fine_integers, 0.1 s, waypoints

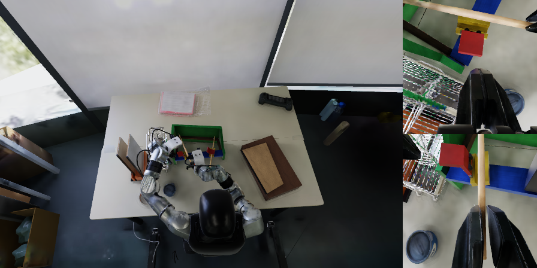R 318 99 122, 59 42 -69, 35 -90 -26, 6. L 351 183 152, 14 -37 -92, -86 -51 7, 0. Camera -99 42 1175, 49 0 -87, -3 -100 -2
31754,9875,12153,-25639,-3368,-9855,606,35091,18277,15232,24887,-13888,4516,0

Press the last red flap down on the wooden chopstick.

31517,10676,9590,-25683,-3373,-9968,0,35965,19426,15868,25397,-13553,5251,0
